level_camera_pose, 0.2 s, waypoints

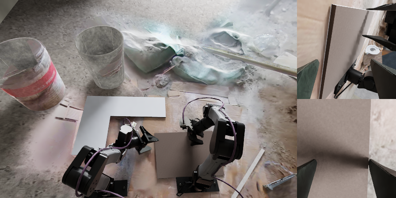R 252 924 352, -57 81 -14, -3 16 99, 87. L 32 900 307, 79 48 39, 41 -88 25, 86. Camera 950, 1 83 56, 100 -1 0
R563731338443581486497516599087 L508725327579548539541412525086

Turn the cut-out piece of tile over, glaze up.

R563729330444580480500525597087 L510723330578547542540412523087
